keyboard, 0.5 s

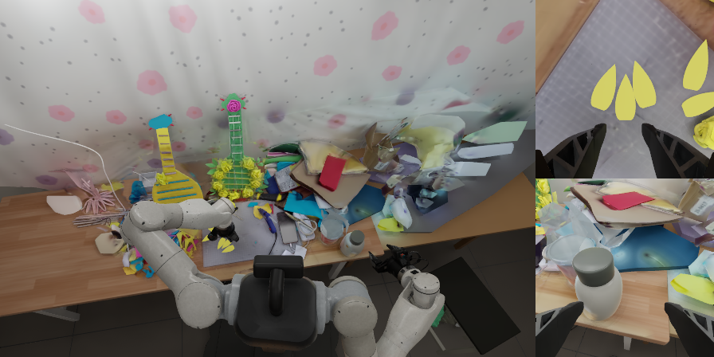R 432 1176 396, -29 58 76, 94 0 35, 82. L -188 1279 501, 0 100 0, -73 0 69, 36. Camera 1331, -1 85 53, 100 1 0

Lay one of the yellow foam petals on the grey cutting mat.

L> f25 w1
